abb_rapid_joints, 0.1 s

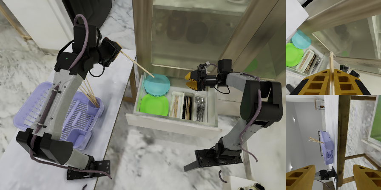R joints -11 104 58 -22 -72 22, 368 -217 123, 29 92 -28, -7 -27 -96, 54. L joints -21 92 102 -44 16 -60, 409 112 347, 66 -52 -54, 19 -58 79, 3. Camera -87 43 860, 47 -2 -88, -9 -100 -2
T_ROB_R: MoveAbsJ [-11.1,103.8,58.1,-22.1,-72.0,22.4], vmax, fine, tool0;
T_ROB_R: g_MoveTo 54.1;
T_ROB_L: MoveAbsJ [-20.6,91.5,101.6,-44.4,15.7,-60.1], vmax, fine, tool0;
T_ROB_L: g_MoveTo 3.0;

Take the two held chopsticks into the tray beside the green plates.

T_ROB_R: MoveAbsJ [-9.6,98.8,58.7,-19.6,-78.2,30.5], vmax, fine, tool0;
T_ROB_R: g_MoveTo 61.8;
T_ROB_L: MoveAbsJ [-19.8,94.2,100.5,-41.3,24.7,-59.4], vmax, fine, tool0;
T_ROB_L: g_MoveTo 0.0;
